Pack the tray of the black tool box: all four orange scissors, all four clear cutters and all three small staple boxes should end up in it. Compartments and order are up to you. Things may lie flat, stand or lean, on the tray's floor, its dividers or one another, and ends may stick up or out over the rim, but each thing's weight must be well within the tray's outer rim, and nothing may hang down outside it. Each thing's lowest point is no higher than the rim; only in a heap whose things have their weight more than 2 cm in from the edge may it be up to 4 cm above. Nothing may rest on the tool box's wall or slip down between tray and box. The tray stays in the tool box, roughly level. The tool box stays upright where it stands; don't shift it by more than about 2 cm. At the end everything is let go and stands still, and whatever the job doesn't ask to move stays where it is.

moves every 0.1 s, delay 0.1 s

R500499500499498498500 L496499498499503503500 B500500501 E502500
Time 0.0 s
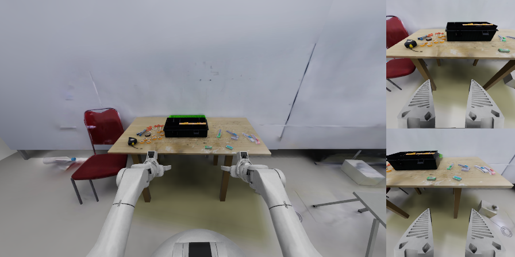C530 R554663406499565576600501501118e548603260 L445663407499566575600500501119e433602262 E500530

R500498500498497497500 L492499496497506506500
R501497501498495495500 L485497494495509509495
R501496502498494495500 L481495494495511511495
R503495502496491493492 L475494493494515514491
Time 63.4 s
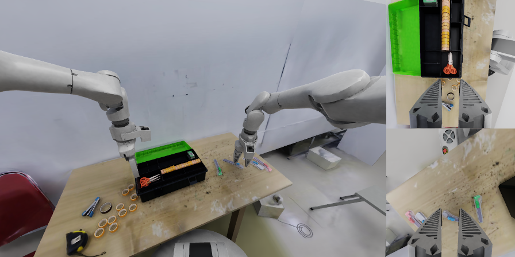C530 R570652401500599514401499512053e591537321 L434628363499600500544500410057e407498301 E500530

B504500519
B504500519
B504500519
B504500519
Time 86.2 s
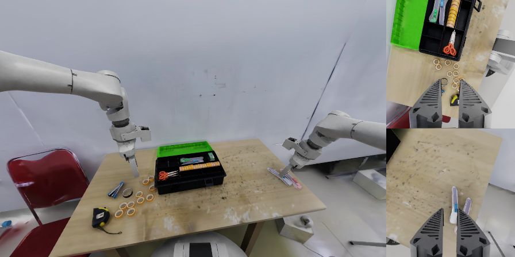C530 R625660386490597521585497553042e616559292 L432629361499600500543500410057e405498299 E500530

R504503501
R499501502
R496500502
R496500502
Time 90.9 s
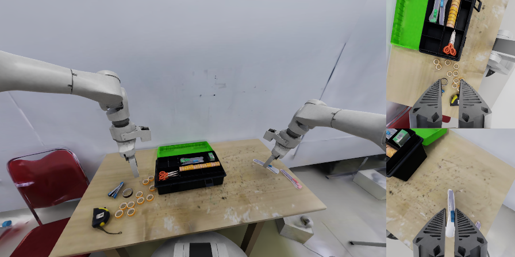C530 R597650394486597520570495572026e612555298 L432629361499600500543500410057e405498299 E500530

R431477509503481499500
R431477508503481499500e483499517
R428479510503481499500e478500519
R426486507503481499500
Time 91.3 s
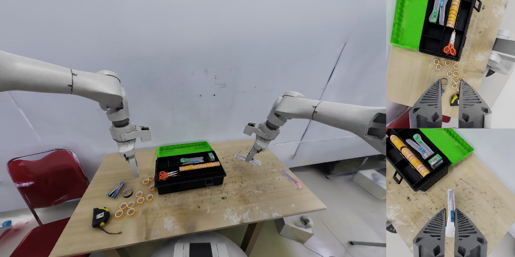C530 R571641396483596520549491587026e607553304 L432629361499600500543500410057e405498299 E500530

R425490508503481499500
R424491509504480499500
R424494509504480499500
R424495509504480499500
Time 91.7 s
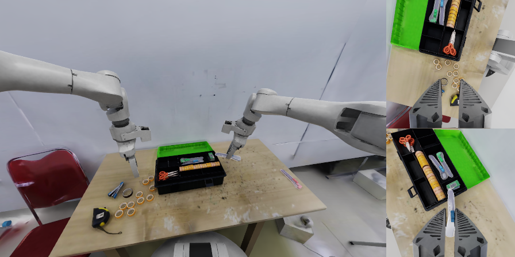C530 R543638399480596519526487596026e596553311 L432629361499600500543500410057e405498299 E500530

R424494509504480500500
R424494508504480500500
R431495507504482500500
R437495506504483499500
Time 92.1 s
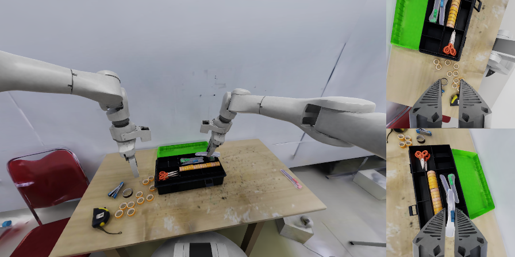C530 R516637402475595518501482598026e580552317 L432629361499600500543500410057e405498299 E500530

R450500505503487499500
R459505503503490500500
R476517501502494500500
R487528500501496500500
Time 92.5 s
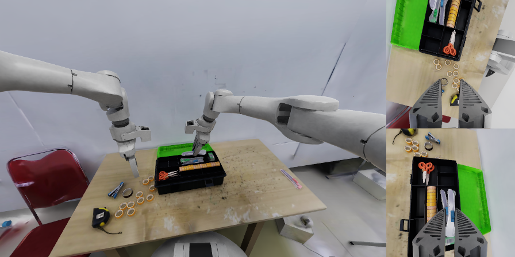C530 R499637404473595518485478596026e566553319 L432629361499600500543500410057e405498299 E500530

R495527499
R497521498
R498511498
R498505498
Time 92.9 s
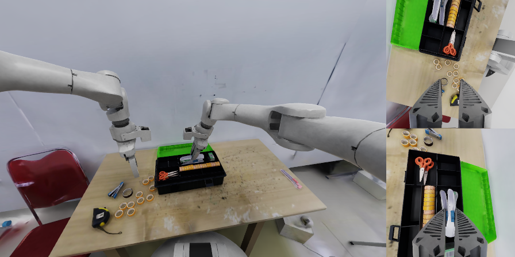C530 R497646404473595518483477596026e561556318 L432629361499600500543500410057e405498299 E500530

R499502499
R499501500
hold
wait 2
R499501500500500500514
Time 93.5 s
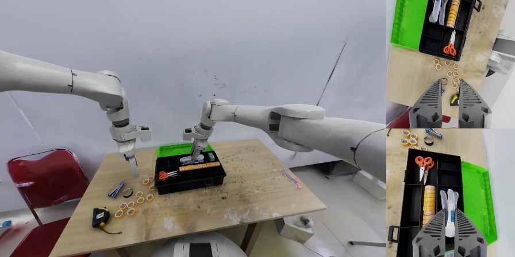C530 R497646404473595518483477596026e561557318 L432629361499600500543500410057e405498299 E500530

R499501500500500500510
R500500500500500500506
hold
hold
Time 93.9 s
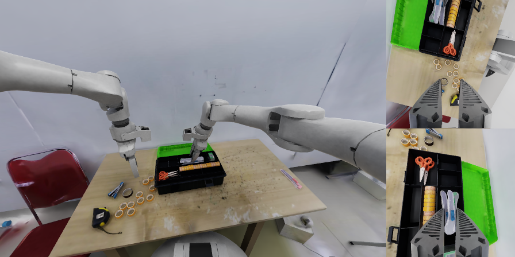C530 R496646403473595518483477596035e561557318 L432629361499600500543500410057e405498299 E500530

hold
R502492500
R503483499
R511475498500499499500
R516472497501497499500
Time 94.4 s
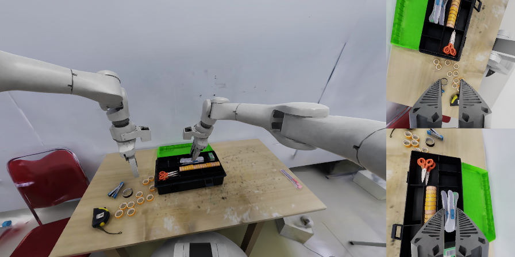C530 R497643403473595518482477596035e565555318 L432629361499600500543500410057e405498299 E500530

R529481497502493498500
R540493496503490497500
R557498495505485495500
R569499492507481493500
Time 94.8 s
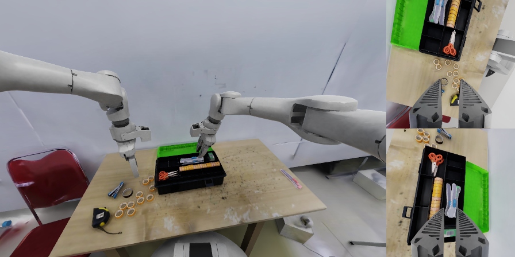C530 R509638401475595518469474592035e578551318 L432629361499600500543500410057e405498299 E500530

R577499491507480493507
R578499491507480493507
R578500492506479493507e546486476
R577502491506479493500e539487476
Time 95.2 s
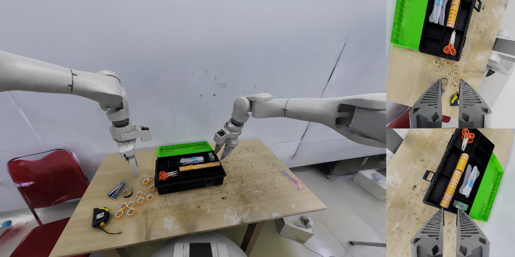C530 R539639398479596520441471576040e599548310 L432629361499600500543500410057e405498299 E500530

R576504494506479493500
R576511492506479492500
R575516490505480492500
R573517489504480492500
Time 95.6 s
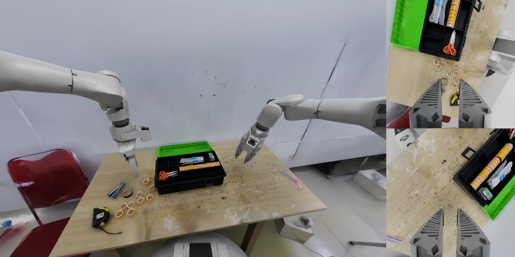C530 R569643395483596523418473551042e611545302 L432629361499600500543500410057e405498299 E500530

R573517489504480492500
R572518488504480492500
R572519488503480492500e505507493
R572520487502480492500e503508494
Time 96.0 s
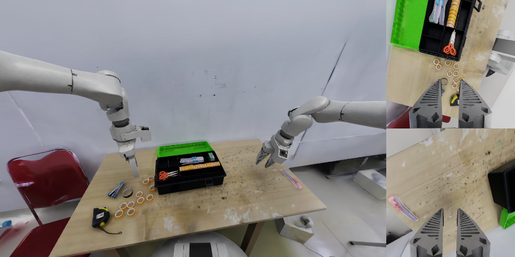C530 R598650393488596526404482522042e616546298 L432629361499600500543500410057e405498299 E500530

R571522485501481493500
R572521486502480492500
R563517489502482493500
R551511496503486494500
